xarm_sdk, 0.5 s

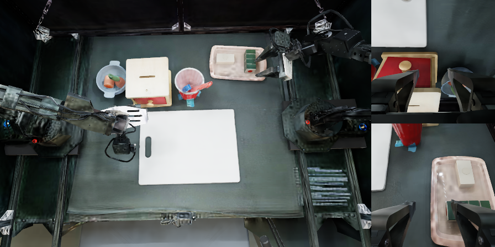R 197 -275 103, 5 71 -70, 100 -8 -1, 50. L 45 176 101, 42 2 -91, -3 100 0, 46. Camera -185 -16 793, 25 1 -97, -2 -100 -1
right.set_servo_cartesian([196.5, -275.5, 102.7, -179.0, -45.2, 84.5])
right.set_gripper_position(664)
left.set_servo_cartesian([44.8, 176.4, 101.5, 179.7, 24.6, -178.2])
left.set_gripper_position(608)

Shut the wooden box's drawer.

finish()
